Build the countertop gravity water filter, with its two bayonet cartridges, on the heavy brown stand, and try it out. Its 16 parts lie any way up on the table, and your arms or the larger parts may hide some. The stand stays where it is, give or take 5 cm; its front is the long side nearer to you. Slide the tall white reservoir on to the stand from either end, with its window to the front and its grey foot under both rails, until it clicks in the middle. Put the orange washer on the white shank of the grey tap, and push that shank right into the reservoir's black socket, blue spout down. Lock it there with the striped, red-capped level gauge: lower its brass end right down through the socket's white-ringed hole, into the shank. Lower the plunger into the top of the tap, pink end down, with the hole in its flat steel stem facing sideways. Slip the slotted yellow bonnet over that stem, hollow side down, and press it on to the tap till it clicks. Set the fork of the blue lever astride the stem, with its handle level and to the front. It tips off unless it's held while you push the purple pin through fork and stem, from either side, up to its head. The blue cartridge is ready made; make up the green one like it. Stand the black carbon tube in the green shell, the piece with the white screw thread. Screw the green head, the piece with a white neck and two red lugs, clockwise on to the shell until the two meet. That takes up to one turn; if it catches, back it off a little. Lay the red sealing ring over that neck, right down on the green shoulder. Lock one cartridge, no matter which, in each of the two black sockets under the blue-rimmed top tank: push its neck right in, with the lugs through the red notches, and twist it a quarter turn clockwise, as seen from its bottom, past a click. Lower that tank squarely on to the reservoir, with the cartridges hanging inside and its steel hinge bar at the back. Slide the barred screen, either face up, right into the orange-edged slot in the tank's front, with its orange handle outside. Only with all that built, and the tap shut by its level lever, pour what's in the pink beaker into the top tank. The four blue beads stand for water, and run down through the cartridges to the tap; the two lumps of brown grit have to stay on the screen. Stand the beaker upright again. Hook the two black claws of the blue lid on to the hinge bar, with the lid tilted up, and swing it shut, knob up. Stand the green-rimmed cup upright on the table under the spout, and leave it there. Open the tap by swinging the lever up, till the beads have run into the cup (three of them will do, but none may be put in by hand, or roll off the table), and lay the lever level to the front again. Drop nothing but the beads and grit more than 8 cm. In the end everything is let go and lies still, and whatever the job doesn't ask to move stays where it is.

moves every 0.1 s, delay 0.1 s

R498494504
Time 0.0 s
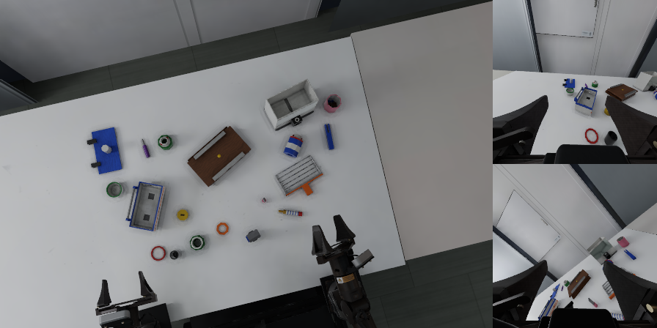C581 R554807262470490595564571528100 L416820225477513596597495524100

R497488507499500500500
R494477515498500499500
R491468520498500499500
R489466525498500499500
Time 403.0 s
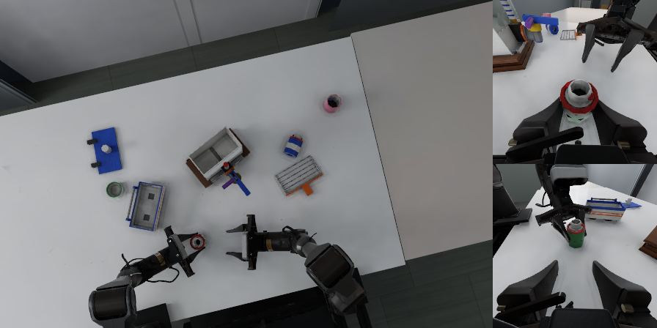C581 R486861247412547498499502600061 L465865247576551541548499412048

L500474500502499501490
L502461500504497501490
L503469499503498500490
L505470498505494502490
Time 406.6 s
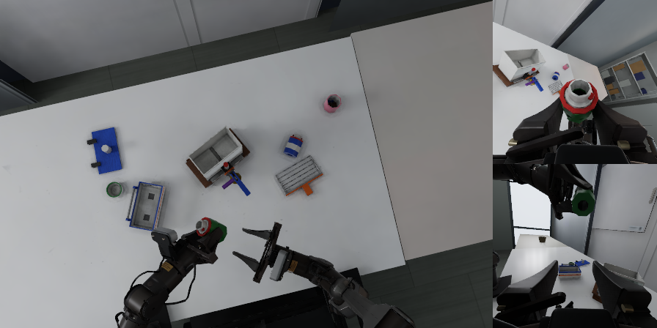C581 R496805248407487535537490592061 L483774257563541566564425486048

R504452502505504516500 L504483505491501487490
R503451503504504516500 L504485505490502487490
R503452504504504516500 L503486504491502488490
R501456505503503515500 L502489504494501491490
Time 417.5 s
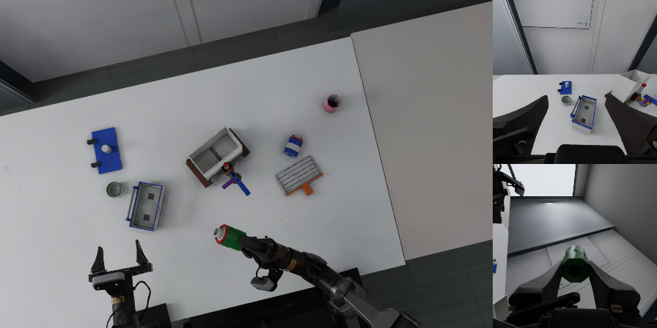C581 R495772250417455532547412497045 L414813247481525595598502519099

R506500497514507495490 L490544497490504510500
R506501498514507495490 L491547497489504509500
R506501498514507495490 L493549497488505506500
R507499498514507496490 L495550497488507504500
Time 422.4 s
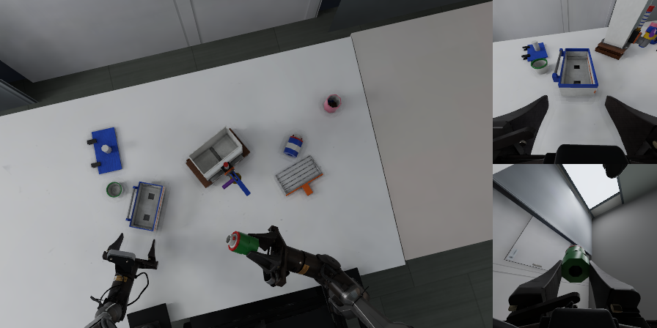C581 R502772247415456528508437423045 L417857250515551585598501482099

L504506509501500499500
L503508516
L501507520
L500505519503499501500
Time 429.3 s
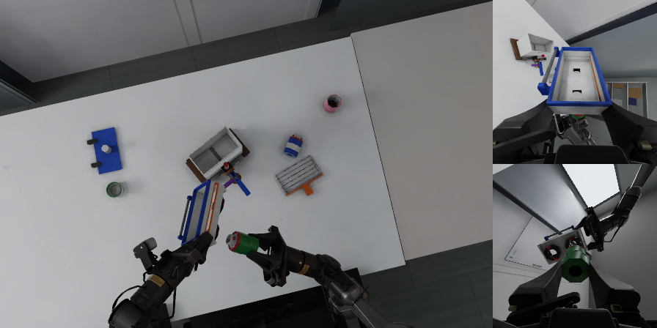C581 R502772247415456528508437423045 L477760251554553565552418524076

L505500498
L505500499500499499490
L503499501
L501498502
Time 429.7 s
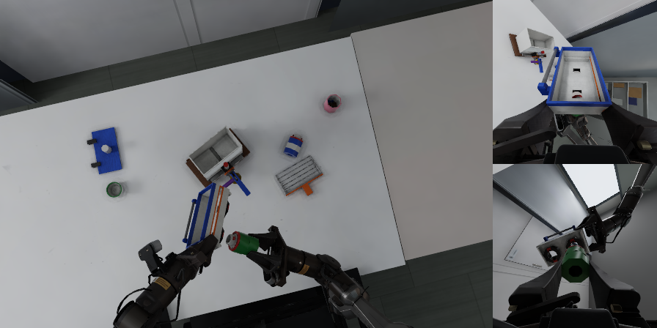C581 R502772247415456528508437423045 L479761249554554564551418525076

L500498502
L499497502
L499497502
L499497502
L498497502
L498497502
L498497502
L498497502
L498497502
L498497502
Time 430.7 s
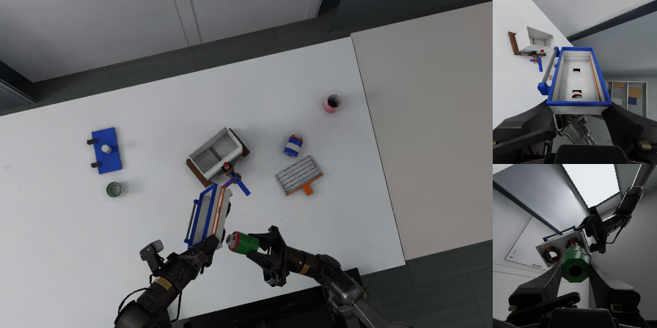C581 R502772247415456528508437423045 L480761249555554564551418526076

L498498502
L499498501
L499498502
L498498502
L499498501
L499498501
L498498501
L499498501
L499498501
L498498501
L499498501
L499497501
L498497501
L499497501
L499497501
L498497501
L499497501
L499497501
R497499501 L498497501
R495498501 L499497501
R492497501499501499490 L499497501
R491496503 L498497501
R490497505 L499497501
R490498505 L499497501
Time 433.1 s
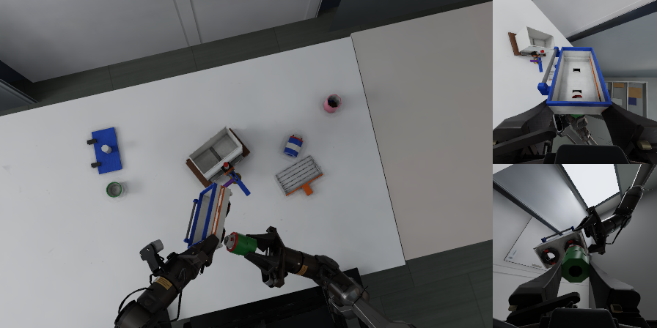C581 R501771246415456528508436423045 L480761249555554564551418526076

R492499505 L498497501
R494500504 L499497501
R496501504 L499497501
R496501503 L498497501
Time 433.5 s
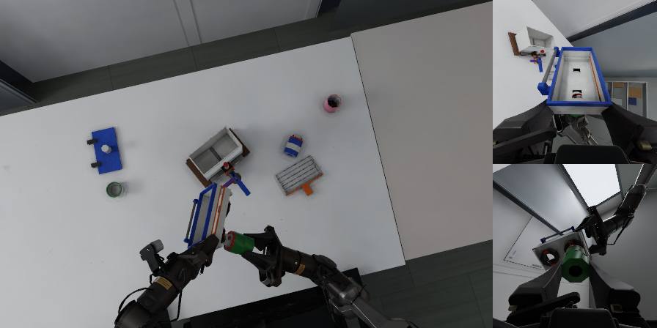C581 R499771247415456529507436423045 L480761249555554564551418526076

R496501503 L499497501
R496500503 L499497501
R497501503 L498497501
R497501503 L499497501
R497501503 L499497501
R497501502 L498497501
R496501502 L499497501
R497500502 L499497501
R497500502 L498497501
R498500502 L499497501
R498500502 L499497501
R498500502 L498497501
R498500502 L499497501
R498500502 L499497501
R498500502 L498497501
R498500502 L499497501
R498500502 L499497501
L498497501
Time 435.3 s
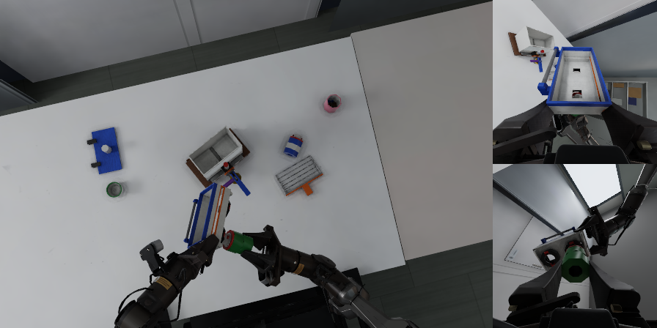C581 R499771247415456529507436423045 L480761249555554564551418526076

L499497501
L499497501
L498497501
L499497501
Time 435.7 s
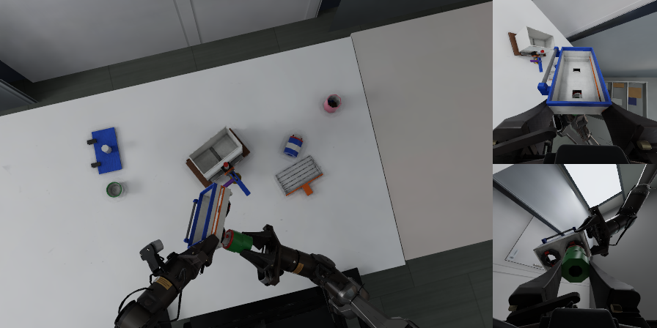C581 R498771248415457529506436423045 L480761249555554564551418526076

L499497501
L498497501
L499497501
R499500499 L499497501
R499500498499500499490 L498497501
R499500499 L499497501
L499497501
R500497499 L498497501
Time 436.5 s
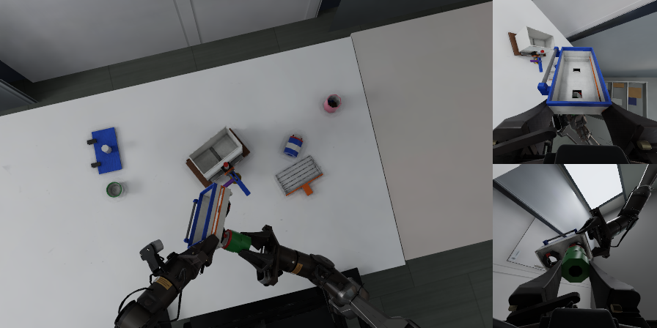C581 R497772248414459530505435424045 L480761249555554564551418526076

R499495499 L499497501
R498495500 L499497501
R498496500 L498497501
R497497501 L499497501
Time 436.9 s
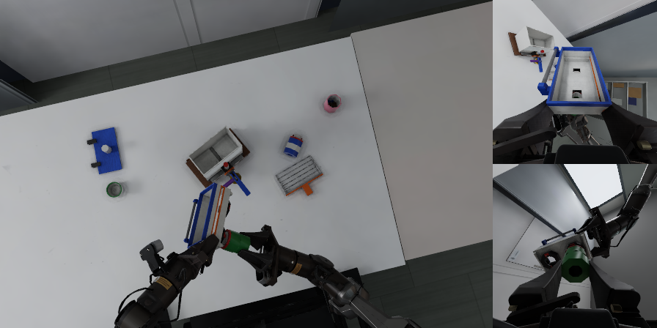C581 R497771248414458530505435424045 L480761249555554564551418526076

R496498501 L499497501
R497498501 L498497501
R497498501 L499497501
R498498500 L499497501
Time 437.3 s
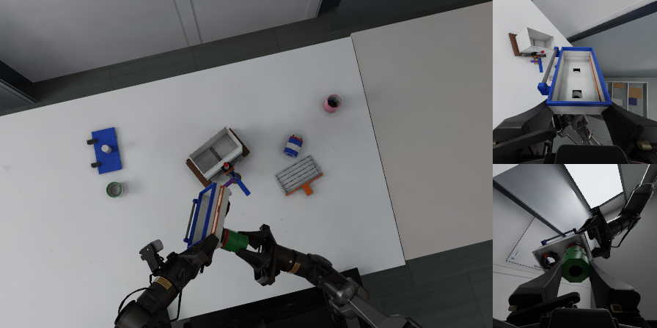C581 R496770248414458530505435424045 L480761250554554564551418525076

R499498500 L499497500
L499497500
L499497500
L499497500
L499497501
L499497501
L500497500
L500497500
L499497500
L499497501
L499497501
L500497500
R499498500 L500497500
R497498501 L499497500
R496497502 L499498500
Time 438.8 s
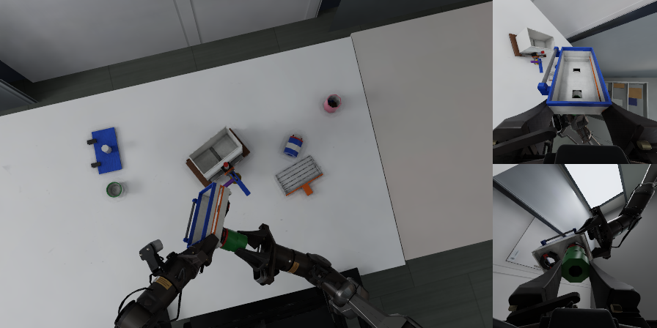C581 R495770248414458530505435424045 L479761250554554565551418525076

R496497501 L500498500
R496497501 L501498499
R495497500 L501498499
R496497500 L502499498
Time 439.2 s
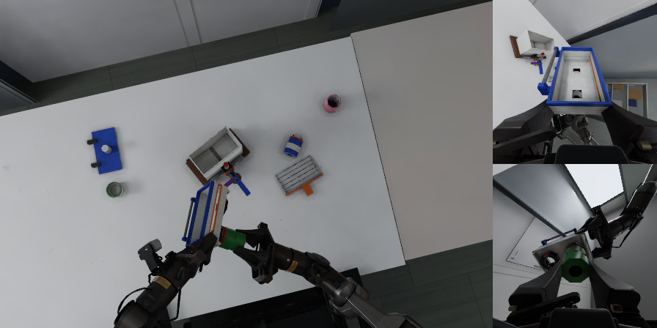C581 R494770249414458530505435424045 L479760251553553566551418525076

R497497499 L503499497
R498498499 L503499497
R499498498 L503499497
R499498498 L503499497
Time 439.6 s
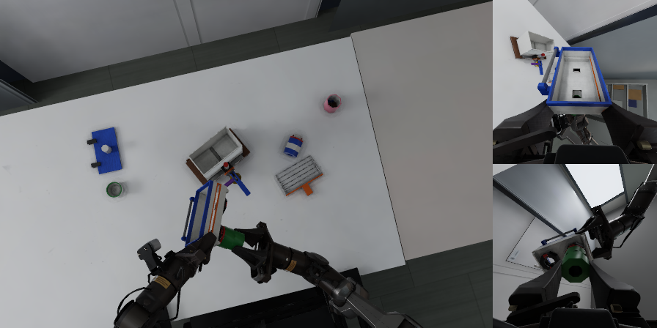C581 R494769250414459530505435424045 L478760251553553566551418526076

R499498498 L503499497
R499499498 L503499497
R499499498 L503499497
L502499498
L502499498
L502499498
L502499498
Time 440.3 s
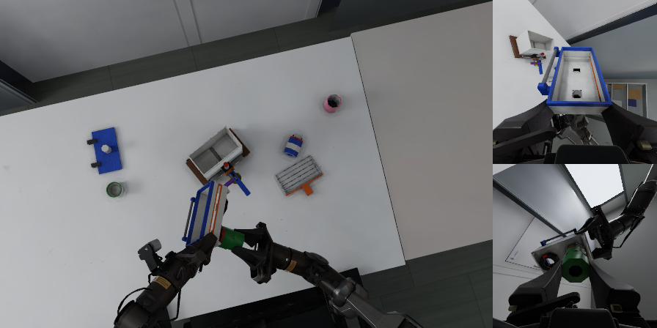C581 R493769249414458530505435424045 L479760250553553566551418525076

L502500498
L502500498
L502500499
L502500499
L502500499
L502500499
R500500500490494504490 L502500498
R500500500479488508490 L502500498
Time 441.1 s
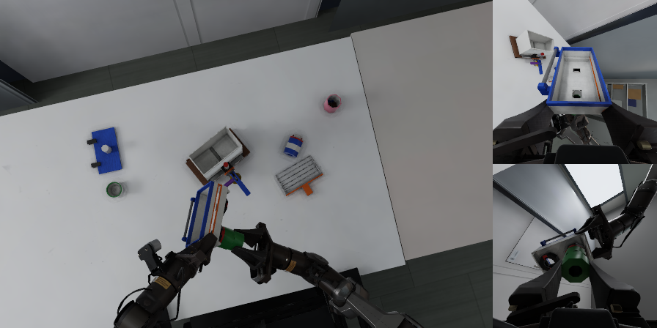C581 R493769249414458530506434425045 L479760250553553566551418525076

R500500500470484511490 L502500499
R500500500467482511490 L502500499
R500500500477487508490 L502500499
R500500500487493504490 L502501499
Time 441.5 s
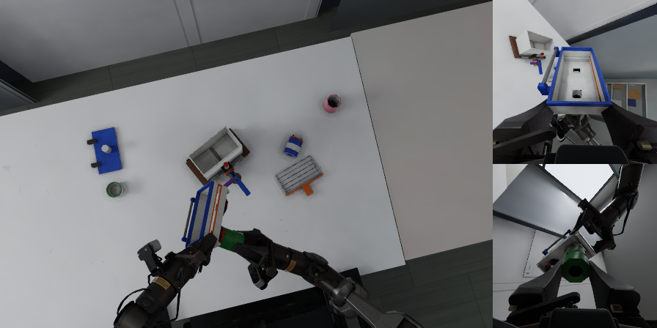C581 R493769249414458530523417449045 L479760250553553566551418525076

R500500500495497502490 L502501499
L502501499
L502501499
L502501499
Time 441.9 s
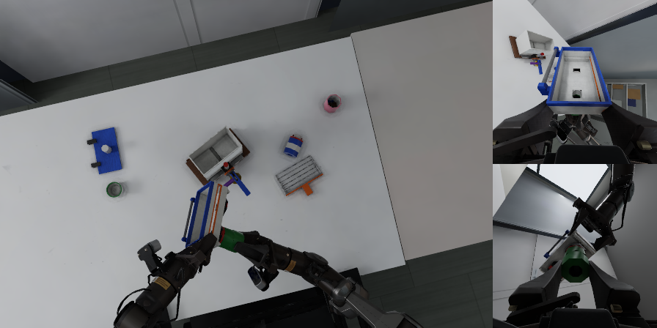C581 R493769249414457530527415455045 L479760250553553566551418525076

L502501499
hold
hold
hold
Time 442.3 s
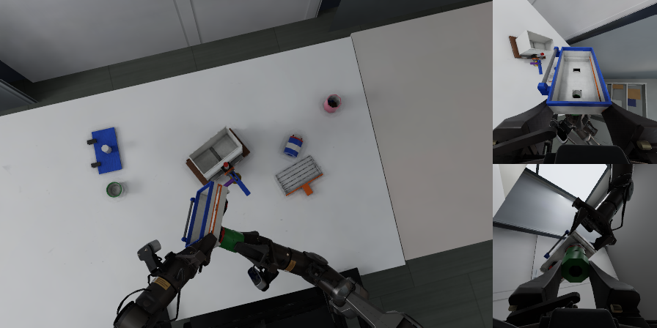C581 R493769249415457529528414457045 L479760250553553566551418525076

hold
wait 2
R501500501490495503490
R500501500479489507490
R500501500471485510490
